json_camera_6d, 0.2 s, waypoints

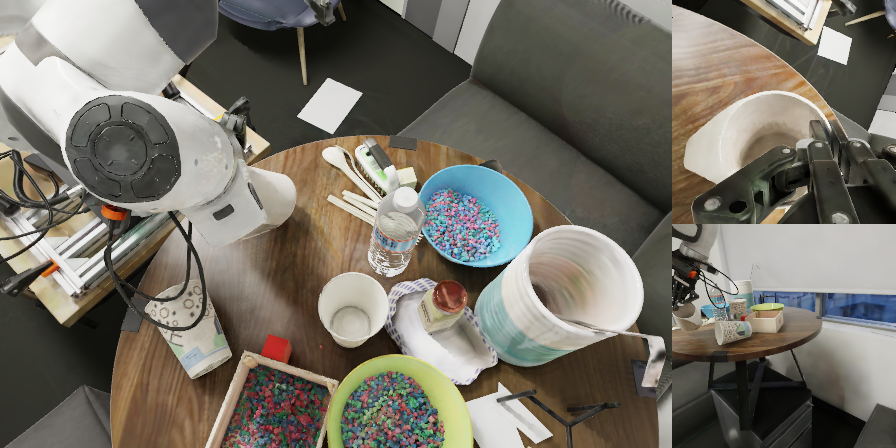R -142 -82 624, -2 -10 99, 25 -96 -10, 8. Camera 651, 1 -45 -89
{"arm": {"position": [-0.142, -0.082, 0.624], "rotation": [-0.967, -0.250, -0.043, 0.254, -0.963, -0.095], "gripper": 0.008}}

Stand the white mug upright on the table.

{"arm": {"position": [-0.139, -0.075, 0.608], "rotation": [-0.875, -0.434, -0.216, 0.440, -0.898, 0.021], "gripper": 0.000}}
